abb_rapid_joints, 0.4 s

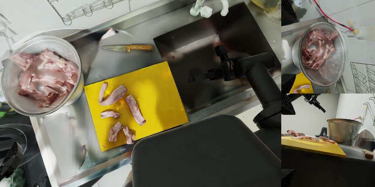R joints 15 -36 -10 -86 -34 64 93, 236 -249 30, 16 99 -5, 16 -7 -98, 105. L joints 39 29 83 -151 35 71 -65, 264 437 290, 74 -30 -60, -39 -92 -2, 105. Camera 159 34 780, 14 -6 -99, -39 -92 0
T_ROB_R: MoveAbsJ [14.7,-35.8,-10.4,-85.7,-33.8,63.7,92.8], vmax, fine, tool0;
T_ROB_R: g_MoveTo 105.2;
T_ROB_L: MoveAbsJ [39.0,29.2,83.2,-150.9,34.9,70.9,-65.2], vmax, fine, tool0;
T_ROB_L: g_MoveTo 105.2;

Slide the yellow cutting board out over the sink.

T_ROB_R: MoveAbsJ [11.0,-39.3,-2.8,-77.6,-36.3,66.6,96.4], vmax, fine, tool0;
